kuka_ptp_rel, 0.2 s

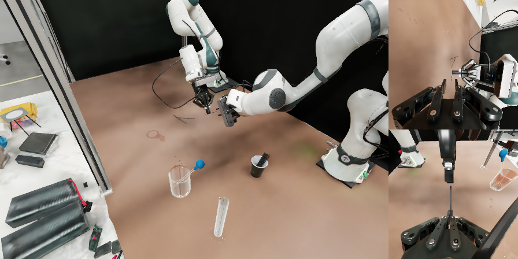R joints -26 37 69 -135 -20 172 -41, 386 -38 167, 0 62 -79, 100 1 0, 3. L joints -18 4 -27 -134 -88 148 32, 384 53 219, 1 -79 -61, 1 -61 79, 28. Camera 924 659 789, -41 -64 -65, -84 54 0

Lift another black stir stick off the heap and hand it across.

R: PTP_REL {A1 0.00, A2 -0.06, A3 0.01, A4 0.00, A5 0.04, A6 0.00, A7 0.00}
R: GRIP(0.3)
L: PTP_REL {A1 -1.12, A2 3.16, A3 -0.31, A4 2.18, A5 -1.44, A6 1.94, A7 1.54}
L: GRIP(13.2)
